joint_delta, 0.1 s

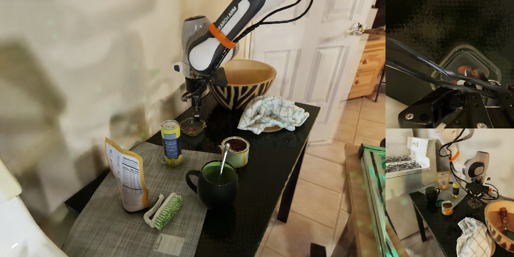R joints -21 36 9 -104 -8 141 -32, 638 -150 66, 2 -1 -100, -39 92 -1, 10. Camera 302 575 540, 37 -75 -55, -91 -41 -5

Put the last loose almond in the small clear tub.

R501533509540495481469490
